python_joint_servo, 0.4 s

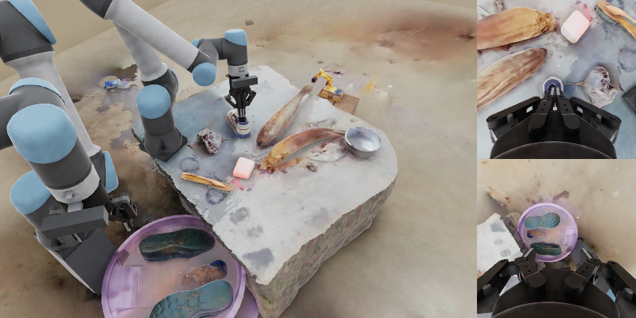R joints -205 -117 117 -89 -90 18, 322 -234 312, -2 0 -100, -68 -74 1, 85. L joints -148 -105 144 -134 -103 70, 226 461 115, 18 -16 -97, -62 -78 1, 3. Camera 727 -357 876, -36 57 -73, 85 53 0
right.servo_j([-3.573, -2.046, 2.039, -1.548, -1.579, 0.311])
right.gripper.move(0.085)
left.servo_j([-2.591, -1.829, 2.513, -2.333, -1.802, 1.218])
left.gripper.move(0.003)

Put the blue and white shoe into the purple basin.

left.gripper.move(0.070)
